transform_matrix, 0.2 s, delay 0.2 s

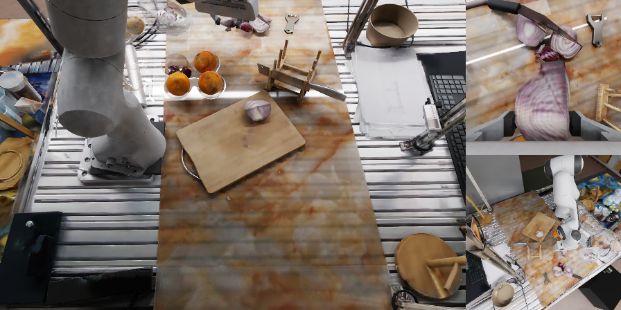R 397 -260 121, -4 -9 -100, -35 -93 9, 58. Camera -375 -280 827, 40 1 -92, 0 -100 -1
matrix: 0.938 -0.346 -0.039 0.397 -0.348 -0.934 -0.087 -0.260 -0.007 0.095 -0.995 0.121; gripper: 0.058

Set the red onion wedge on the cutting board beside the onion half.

matrix: 0.845 -0.533 -0.047 0.285 -0.535 -0.842 -0.076 -0.277 0.001 0.089 -0.996 0.141; gripper: 0.056
